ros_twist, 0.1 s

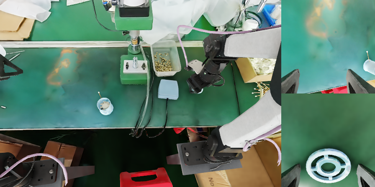R 257 -343 13, -2 0 -100, 40 -92 -1, 67. L 296 321 168, 32 -36 -87, -3 -93 38, 56. Camera -9 -54 580, 42 -6 -90, -11 -99 2

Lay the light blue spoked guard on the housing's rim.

right_twist: {linear: {x: 0.006, y: -0.012, z: 0.010}, angular: {x: -0.04, y: -0.01, z: 0.01}}
right_gripper: {position: 0.062}
left_twist: {linear: {x: 0.000, y: 0.000, z: 0.000}, angular: {x: 0.00, y: 0.00, z: 0.00}}
left_gripper: {position: 0.056}
